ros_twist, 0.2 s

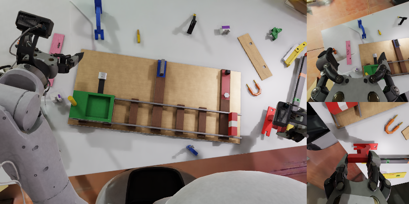R 257 -340 107, 10 24 -97, 92 -40 -1, 56. L 458 354 228, 79 -19 -58, -25 -97 -2, 121. Camera 155 195 868, 23 -14 -96, -3 -99 14

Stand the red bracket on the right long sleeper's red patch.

right_twist: {linear: {x: 0.001, y: 0.000, z: 0.092}, angular: {x: 0.00, y: 0.00, z: 0.00}}
right_gripper: {position: 0.015}
left_twist: {linear: {x: 0.000, y: 0.000, z: 0.000}, angular: {x: 0.00, y: 0.00, z: 0.00}}
left_gripper: {position: 0.121}
